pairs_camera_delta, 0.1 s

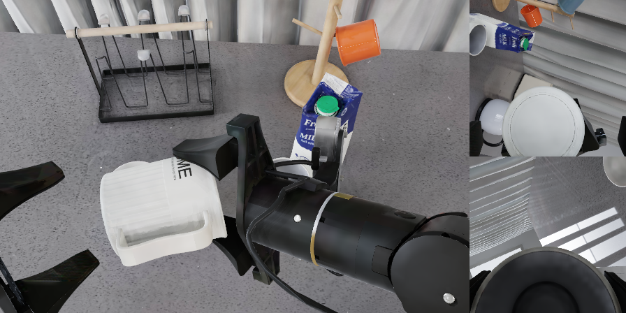R -32 29 406, -80 -19 57, 16 85 50, 78. L -145 57 373, 71 -45 54, -7 -81 -59, 99. Camera 683, 0 -53 -85

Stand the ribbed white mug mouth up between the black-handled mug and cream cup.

R: position x=+0 y=-8 z=+39 rotation rx=+7.1 ry=+12.9 rz=-11.5 grip=-41 | L: position x=-35 y=+8 z=+57 rotation rx=+9.8 ry=-20.7 rz=+9.7 grip=+1
